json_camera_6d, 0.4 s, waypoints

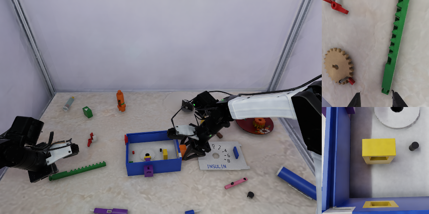R 84 159 752, -56 68 48, -11 -63 77, 54. L -354 192 693, 5 39 92, 44 82 -37, 34. Camera 665, 0 -77 -64
{"right": {"position": [0.084, 0.159, 0.752], "rotation": [-0.824, -0.377, -0.424, -0.106, -0.631, 0.768], "gripper": 0.054}, "left": {"position": [-0.354, 0.192, 0.693], "rotation": [0.895, -0.427, 0.130, 0.443, 0.815, -0.372], "gripper": 0.034}}

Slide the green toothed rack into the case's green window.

{"right": {"position": [0.085, 0.159, 0.752], "rotation": [-0.824, -0.375, -0.425, -0.108, -0.632, 0.767], "gripper": 0.050}, "left": {"position": [-0.367, 0.203, 0.692], "rotation": [0.846, -0.521, -0.117, 0.338, 0.692, -0.637], "gripper": 0.036}}
